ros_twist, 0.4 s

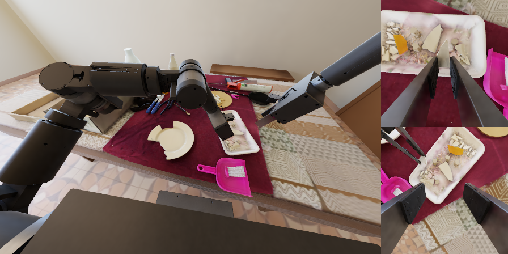R 468 -216 159, 19 28 -94, 82 -57 0, 56. L 461 -96 74, 18 -49 -85, -94 -33 0, 15. Base. Head 9 49. Camera 148 13 438, 65 9 -75, 14 -99 0

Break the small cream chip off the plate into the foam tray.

right_twist: {linear: {x: 0.000, y: 0.000, z: 0.000}, angular: {x: 0.00, y: 0.00, z: 0.00}}
right_gripper: {position: 0.056}
left_twist: {linear: {x: 0.022, y: -0.048, z: -0.108}, angular: {x: -0.06, y: -0.02, z: -0.03}}
left_gripper: {position: 0.000}
cmd_vel: {linear: {x: 0.000, y: 0.000}, angular: {z: 0.000}}
head: {pan: 0.00, tilt: 0.00}
